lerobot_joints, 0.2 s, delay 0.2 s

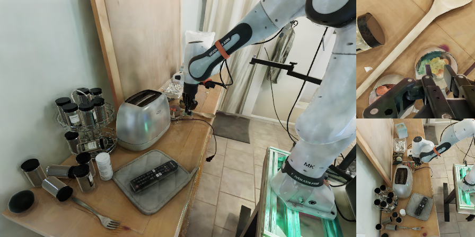R joints -39 10 25 -128 -7 137 -58, 527 -132 328, 0 0 -100, -76 66 0, 23. Camera 236 610 795, 36 -76 -54, -89 -45 5
{"j1.pos": -39.1, "j2.pos": 10.4, "j3.pos": 25.0, "j4.pos": -127.8, "j5.pos": -6.5, "j6.pos": 137.2, "j7.pos": -58.1, "grip.pos": 26}

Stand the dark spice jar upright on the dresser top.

{"j1.pos": -40.3, "j2.pos": 4.2, "j3.pos": 24.7, "j4.pos": -128.9, "j5.pos": 0.1, "j6.pos": 136.8, "j7.pos": -57.0, "grip.pos": 71}
